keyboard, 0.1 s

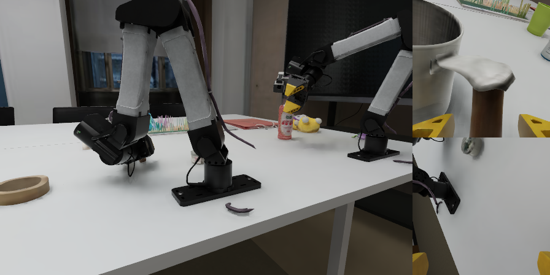R 291 38 803, -70 56 -44, 20 75 63, 78. L -210 176 670, 4 20 98, 94 -33 3, 44. Camera 219, 0 21 98, 100 0 0

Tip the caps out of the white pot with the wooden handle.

L> x1
